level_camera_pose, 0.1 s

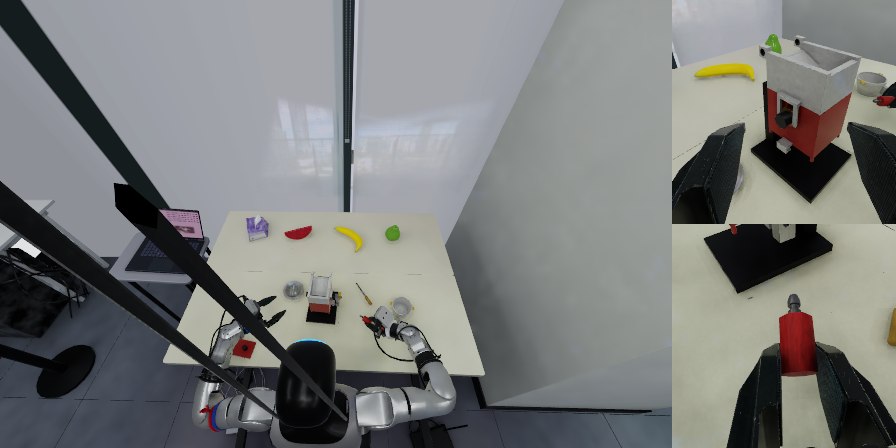R 97 942 357, -74 48 47, 56 6 82, 18. L -216 815 369, 78 11 62, 62 -1 -78, 60. Camera 1005, -2 74 67, 100 3 0
R524735339426548547556506582018 L446704342578511562562499422060

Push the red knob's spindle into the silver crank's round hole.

R517736349421555526534504594000 L446704342578511562562498422060
